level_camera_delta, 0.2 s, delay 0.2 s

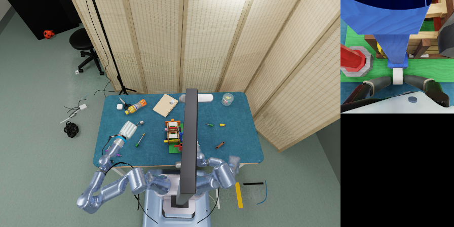R 97 1380 533, -49 87 -5, -4 3 100, 20, tips -6 74 132, -4 119 139, -12 86 85, -30 86 81, -49 91 78. L -277 1133 504, -5 94 32, 50 -26 83, 23, tips -8 71 134, -6 119 141, 5 86 85, 23 87 81, 41 93 78. Camera 1403, -1 87 49, 100 1 0

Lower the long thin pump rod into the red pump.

R517472501500500500506t500501500i500499500r500500500l500500500 L500500500500500500504t500501500i500499500m500500500
